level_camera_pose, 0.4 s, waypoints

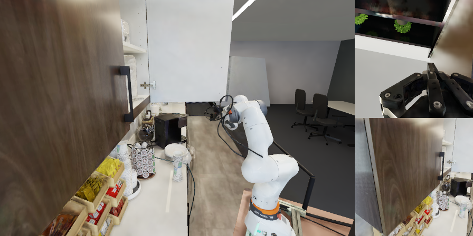R 244 255 1404, -68 -72 15, -23 2 -97, 0. Camera 879, 0 29 96, 100 0 0
R561564601432428515477502403000

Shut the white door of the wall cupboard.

R561564596431429515479500402000
